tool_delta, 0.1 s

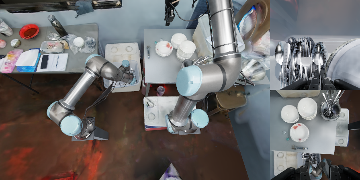R 190 609 703, 0 100 -1, 6 -1 -100, 40. L -96 1439 750, 1 100 0, -99 1 -13, 5. Camera 1076, -1 92 38, 100 1 0

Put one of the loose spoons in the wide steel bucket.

R500500500500500500501 L499500493500500500495
